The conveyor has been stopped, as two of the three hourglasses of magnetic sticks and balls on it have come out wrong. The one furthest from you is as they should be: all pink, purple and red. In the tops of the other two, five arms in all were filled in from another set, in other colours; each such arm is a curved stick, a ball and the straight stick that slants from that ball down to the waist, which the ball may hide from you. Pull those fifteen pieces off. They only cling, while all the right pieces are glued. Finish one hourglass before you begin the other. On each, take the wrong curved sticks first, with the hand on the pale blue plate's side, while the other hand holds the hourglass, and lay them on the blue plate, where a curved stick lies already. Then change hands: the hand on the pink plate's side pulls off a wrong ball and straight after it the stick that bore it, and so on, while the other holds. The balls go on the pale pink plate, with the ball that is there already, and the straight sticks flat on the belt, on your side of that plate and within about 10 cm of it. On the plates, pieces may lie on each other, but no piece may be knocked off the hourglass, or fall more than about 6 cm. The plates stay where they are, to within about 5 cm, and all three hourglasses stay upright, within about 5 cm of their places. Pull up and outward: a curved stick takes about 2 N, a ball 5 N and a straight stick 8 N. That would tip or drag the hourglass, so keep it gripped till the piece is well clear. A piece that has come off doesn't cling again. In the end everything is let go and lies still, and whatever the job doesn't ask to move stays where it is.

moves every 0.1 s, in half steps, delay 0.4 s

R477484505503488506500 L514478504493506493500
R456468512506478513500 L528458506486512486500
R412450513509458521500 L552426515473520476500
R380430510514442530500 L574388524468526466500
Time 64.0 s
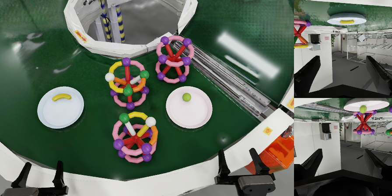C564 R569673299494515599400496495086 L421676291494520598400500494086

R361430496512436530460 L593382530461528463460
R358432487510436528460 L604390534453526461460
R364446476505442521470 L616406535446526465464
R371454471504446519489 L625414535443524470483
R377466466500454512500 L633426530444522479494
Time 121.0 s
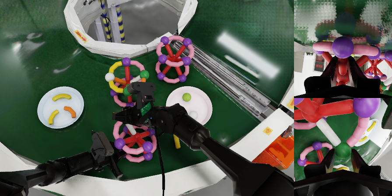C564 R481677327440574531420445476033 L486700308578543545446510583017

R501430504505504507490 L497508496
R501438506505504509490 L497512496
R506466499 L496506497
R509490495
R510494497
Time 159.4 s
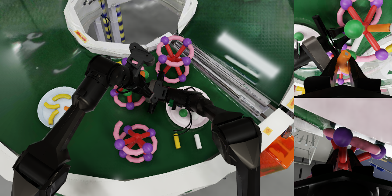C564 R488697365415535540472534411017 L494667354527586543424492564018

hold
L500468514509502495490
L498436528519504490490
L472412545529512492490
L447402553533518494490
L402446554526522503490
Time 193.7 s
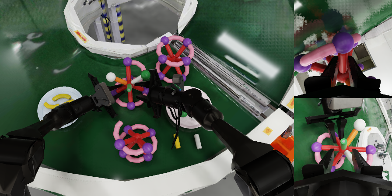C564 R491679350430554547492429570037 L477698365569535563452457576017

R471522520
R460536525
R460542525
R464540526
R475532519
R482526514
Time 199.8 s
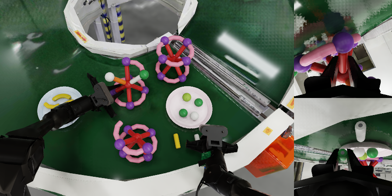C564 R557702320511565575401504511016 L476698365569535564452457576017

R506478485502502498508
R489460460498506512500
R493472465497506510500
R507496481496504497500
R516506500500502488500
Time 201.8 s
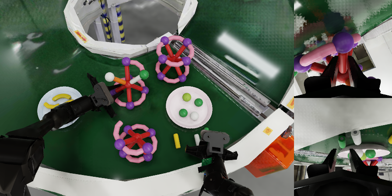C564 R556701316510566575401498514026 L476698365569535564452457576017

R356400564504464547500
R351398561501462555527
R347398559496460560527
R348388555489454565515
R348378551483450568500
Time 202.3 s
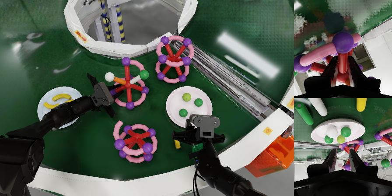C564 R538685328490560580402482501026 L476698365569535564452457576017

R375382546471448565500
R398388541462448560500
R444416539458456545500
R475436539459466535500
R494462533471480522500
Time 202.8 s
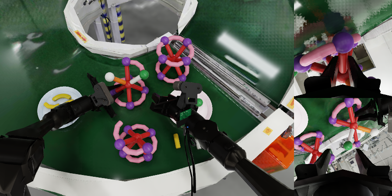C564 R510668344450552570418446482052 L476698365569535564452457576017

R500478528480488514500
R493470507490492513500
R487454490496492516500
R484438480500494518500
R483430478502494518500
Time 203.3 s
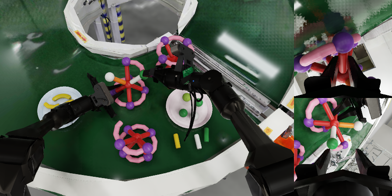C564 R503665358430556545433428485052 L476698365569535564452457576017

R483430478504494519500
R483430478504494519500
R497480494501498506500
R512538514497502492500
R514550516497504490500
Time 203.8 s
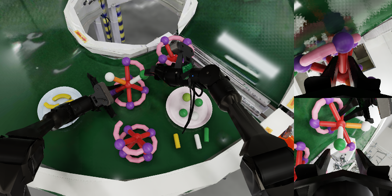C564 R504668360431559541431428487052 L476698365569535564452457576017

R510538513497504494500
R507514509
R503506504
R503504504
R501504504
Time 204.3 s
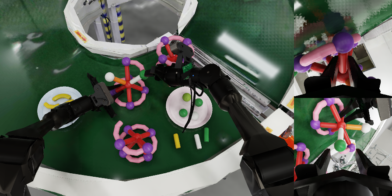C564 R504669360431560540431429487052 L476698365569535564452457576017

R502504502
hold
hold
hold
hold
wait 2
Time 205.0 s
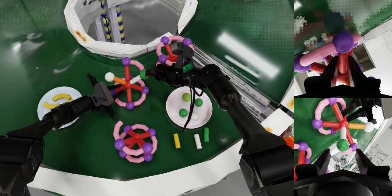C564 R505670361432560541430430488052 L476698365569535564452457576017

R491506505
R485512510
R472522516
R461522521
R455518520
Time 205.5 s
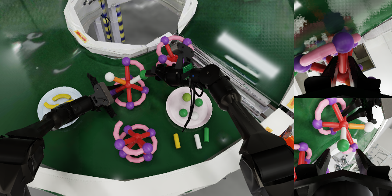C564 R505671361432560541430429488052 L476698365569535564452457576017

R457514519
R466506514
R473502509
R481494504504496501465
R486488502504496501465
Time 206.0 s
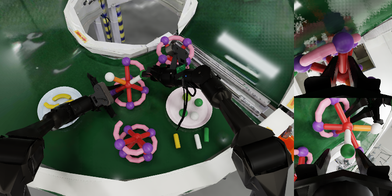C564 R501678364432561541430429490052 L476698365569535564452457576017

R492490501504496499478
R496496499502498498485
R496496499502498498485
R496496499502498498485
R500492500
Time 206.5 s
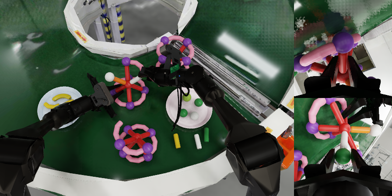C564 R497679366431560541431429489033 L476698365569535564452457576017

R504488501
R510478501
R516466500
R520450501502500502490
R520434501
R520426501505502505490 L496498501
R518416502509502505490 L494500503
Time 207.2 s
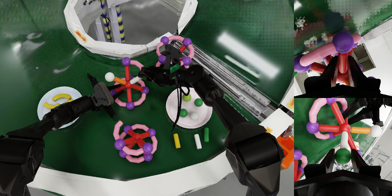C564 R497679366432561540430430488033 L476698365569535564452457576017

R517424508511504506490 L489502505
R510448503507504505490 L491498505
R503476496 L493500505
R501484494 L496500503
R501484494 L496500503
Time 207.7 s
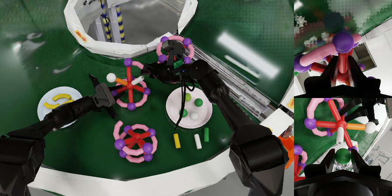C564 R499672366432561539430430488033 L478698364570535563453457577017

R501484494 L496500503
R501486494 L496500503
R501492496 L496500503
hold
hold
